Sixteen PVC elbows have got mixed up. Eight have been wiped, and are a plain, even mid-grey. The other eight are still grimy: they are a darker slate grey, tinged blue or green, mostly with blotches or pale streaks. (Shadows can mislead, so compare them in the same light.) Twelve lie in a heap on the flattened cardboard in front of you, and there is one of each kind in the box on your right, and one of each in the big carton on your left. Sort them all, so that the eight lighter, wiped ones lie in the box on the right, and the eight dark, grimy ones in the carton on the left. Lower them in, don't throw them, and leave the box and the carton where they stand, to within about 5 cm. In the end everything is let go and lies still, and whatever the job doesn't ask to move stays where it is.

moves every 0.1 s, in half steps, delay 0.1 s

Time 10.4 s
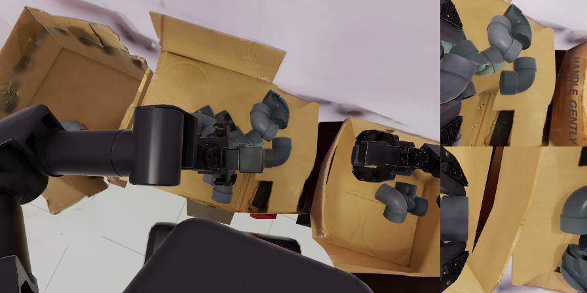C576 R590700290477594525513478597058e629595205 L508684290541588526501528404076e410620268

R509530495 L543526490504512501500e535486528
R508524498501502502490 L535522492502510501500e530484525
R506514500 L516512500502506501500
R506512498 L515510500502504501500
R504512499502502499490 L516512498502504501500
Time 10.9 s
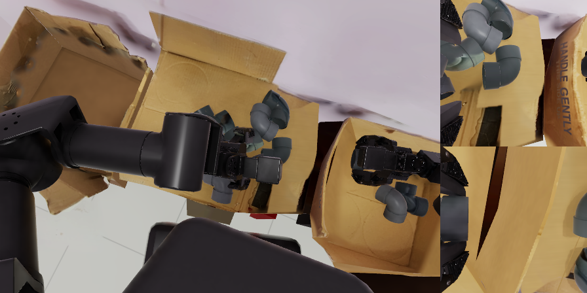C576 R593708289477594526516477596058e628598205 L519690288543587524491531405076e418618273

R504512499 L518512497
R504510499 L514510498500504500500e511486511
R502506501 L512508499e508482514
R502506501501502502490 L507506502502502499500
R502506501 L508508500502504499500
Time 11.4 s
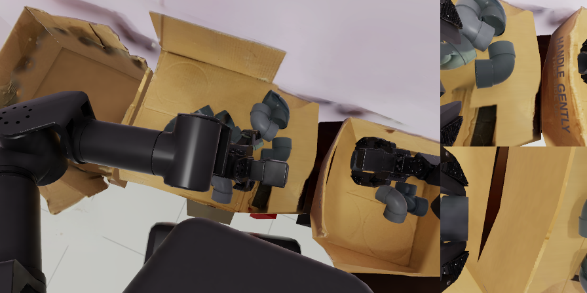C576 R593710289478594527517477596058e628599205 L523692287544587523488531406076e422616275

R504506499 L510508499
R502504499 L508506500
Re498510494 L504502501
Re498508494
hold
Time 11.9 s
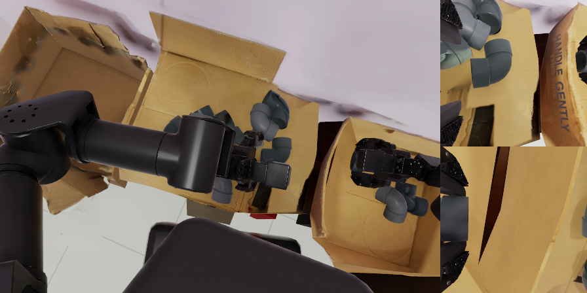C576 R594712288477594527517477596058e628600205 L525693287544587523486532406076e423616276

R501498504
R501498504
hold
hold
hold
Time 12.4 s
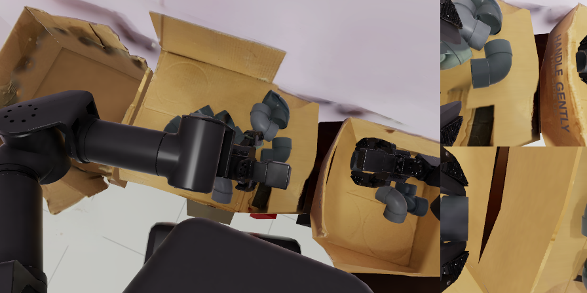C576 R594712289477594527518477596058e627601205 L525694287544587523486532406076e423617276

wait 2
R500528500 L514524504501500498500
R499554498 L527550509501500496500
R500568494 L527564507499498498500
R503568495 L526562511499498498500
R503558497 L525554510
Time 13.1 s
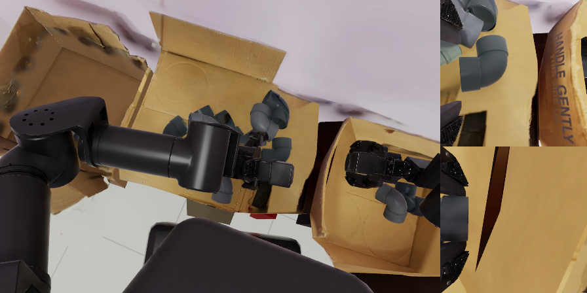C576 R594722289477593527517476596058e625607207 L530703289547585524488533406076e427620275

R503548497 L520548511
R503534497 L514532506500500500491
R503526497 L510524506500500500491
R501514498500500500514 L504512501500500500460
R501504498500500500514 L500504500500500500460
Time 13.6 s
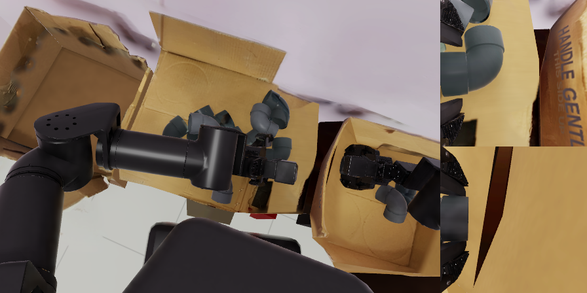C576 R594731289477594527518477596058e622613208 L535711292547585524488533406066e431623274

R500500500500500500512 L499500498500500500460
R500500500500500500506 L499500498500500500460
L498500501500500500460
L498500501500500500460
hold
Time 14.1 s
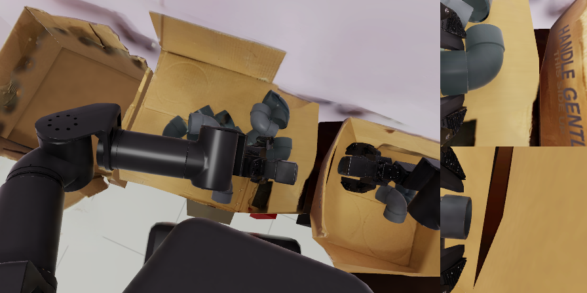C576 R594731289477594527518477596070e622613208 L535712292547585524488533406058e431623274

hold
R503482497 L483478492
R506464492 L467454486
R508446492 L463424494500498500490
R502438491 L465406501502496499490
R490430494498506501500 L472392510503494497490e467482501
R482426497497512503500 L472390512501492498490e473484501
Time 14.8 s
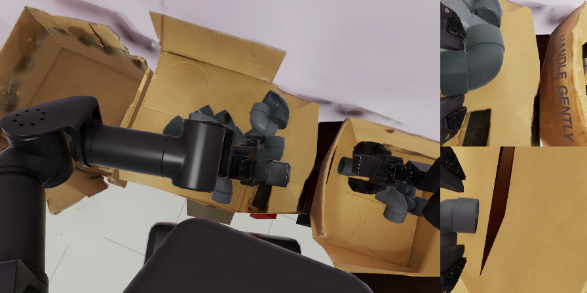C576 R595720287478594527519477595070e626605205 L526696289546586525490533406058e423618275

R473422501497514505511 L475388513501490498490
R474422505497516505511 L475388515501492498490
R471422508497518505510 L467406522501492498490
R472422510497518505506 L454426529501492498490
R468424511499518504500 L448450531501492498490e445444505
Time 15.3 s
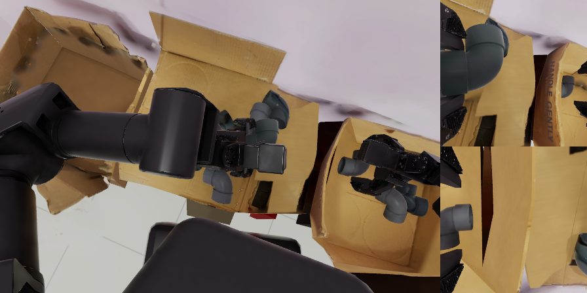C576 R590703286478594526534483592080e629595204 L518673291544585527496533406058e418615275

R468428511499518504500 L447464533504492499490e438434503
R477452508499510504500 L461482525
R475456513499512502500 L461490523502496499490
R465450510497518503500e495524512 L449492525500496500490
R450448516500514506500 L435494537502492501490e437450474
